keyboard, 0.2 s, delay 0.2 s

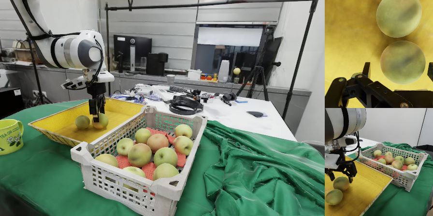R -261 292 639, 1 100 -1, -10 1 99, 87. Camera 357, 2 34 94, 100 -5 0

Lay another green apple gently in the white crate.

> f5
